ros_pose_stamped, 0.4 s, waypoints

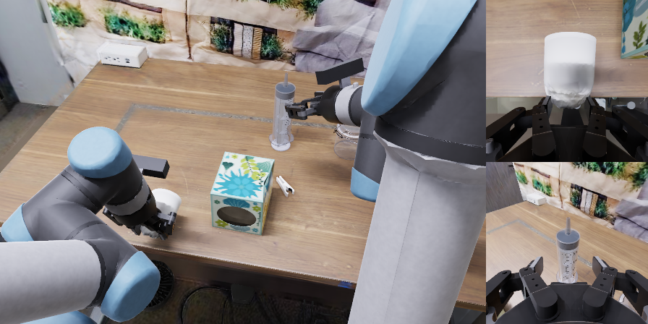R 610 2 189, 67 56 -50, 64 -76 1, 72. L 301 270 65, 24 0 -97, -3 -100 -1, 45. Camera -119 0 713, 70 13 -70, 18 -98 -1
right_pose: {position: {x: 0.6105, y: 0.0017, z: 0.1893}, orientation: {x: -0.812, y: -0.298, z: -0.471, w: 0.169}}
right_gripper: {position: 0.0718}
left_pose: {position: {x: 0.3005, y: 0.2700, z: 0.0654}, orientation: {x: -0.993, y: 0.015, z: -0.120, w: 0.001}}
left_gripper: {position: 0.0450}

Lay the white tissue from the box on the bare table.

right_pose: {position: {x: 0.6103, y: 0.0015, z: 0.1894}, orientation: {x: -0.812, y: -0.298, z: -0.472, w: 0.170}}
right_gripper: {position: 0.0717}
left_pose: {position: {x: 0.3367, y: 0.3376, z: 0.0473}, orientation: {x: -0.993, y: 0.016, z: -0.120, w: 0.001}}
left_gripper: {position: 0.0057}
